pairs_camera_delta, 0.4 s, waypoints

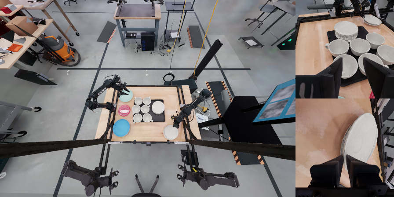R 305 319 964, -33 81 49, -40 35 -85, 6. L -217 -60 920, 84 44 31, -30 86 -41, 32. Camera 1055, 0 -41 -91

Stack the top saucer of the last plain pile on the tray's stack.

R: position x=+8 y=-47 z=-76 rotation rx=-0.7 ry=-0.6 rz=+0.1 grip=-6 | L: position x=+0 y=+0 z=+0 rotation rx=-0.1 ry=+0.0 rz=+0.0 grip=+1
